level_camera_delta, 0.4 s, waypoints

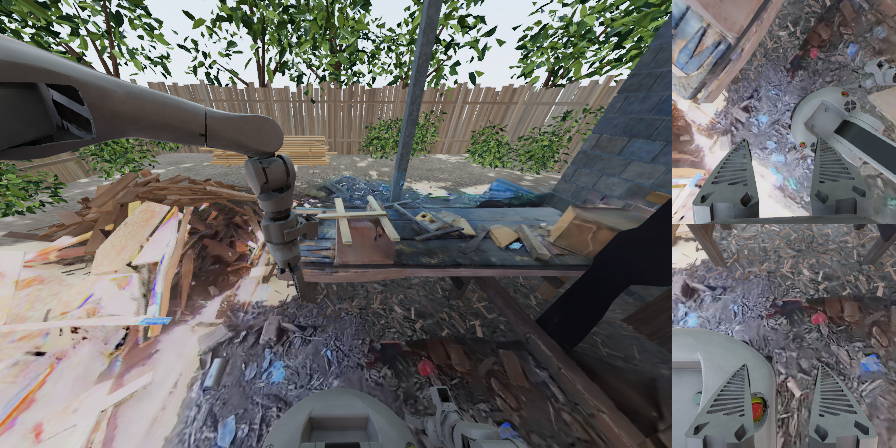R 320 926 185, 0 94 34, 100 0 1, 119. L -129 458 374, 0 100 0, 63 0 -78, 119. Base. Camera 748, 0 54 84, 100 -1 0

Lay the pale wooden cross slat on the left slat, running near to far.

R499499500500500500500 L500500501501501499499 B520506489
